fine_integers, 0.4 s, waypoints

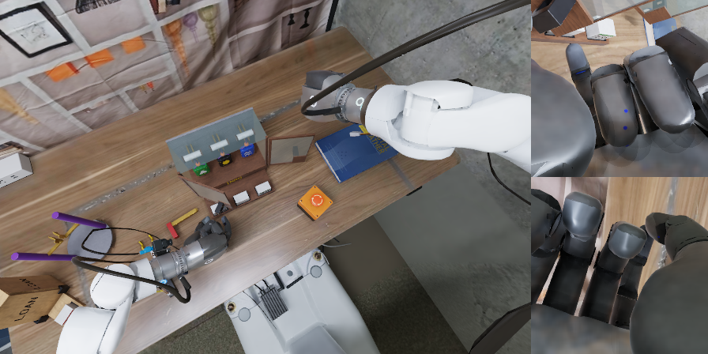R 593 -277 305, 41 -65 -64, -84 -54 0, 0, tips -37 -155 231, -40 -161 231, -11 -127 172, 11 -127 167, 23 -134 139. L 517 79 96, 83 -43 -37, -46 -89 0, 32, tips -72 144 220, -72 186 221, -32 148 128, -13 151 125, 2 166 111. Camera 351 12 776, 29 -16 -94, -47 -88 0
59314,-27718,30514,22197,-12093,10368,0,-3735,-15543,23077,-3967,-16088,23068,-1077,-12728,17246,1071,-12682,16676,2288,-13398,13942,51689,7909,9581,23335,-5597,15804,3171,-7223,14376,21997,-7216,18581,22110,-3216,14831,12760,-1291,15060,12516,167,16602,11141

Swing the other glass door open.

59323,-27745,30540,22193,-12114,10365,0,-3741,-15532,23087,-3972,-16099,23074,-1077,-12728,17246,1071,-12682,16676,2288,-13397,13943,49664,5056,16416,25407,-2833,14737,0,-5819,16272,21186,-6486,16855,21661,-3216,14831,12760,-1291,15060,12516,168,16601,11142
